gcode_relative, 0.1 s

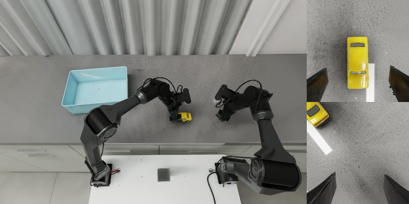R 233 -275 101, 28 17 -94, 78 -62 12, 67. L 239 -76 73, -1 -44 -90, -100 -3 3, 85. Camera -169 30 781, 55 2 -83, 0 -100 -2

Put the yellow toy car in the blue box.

T1 G91 G1 X0.0 Y0.1 Z-0.5 A0.0 B0.0 C0.0 S67.8
T2 G91 G1 X0.0 Y0.0 Z0.0 A0.0 B0.0 C0.0 S85.1
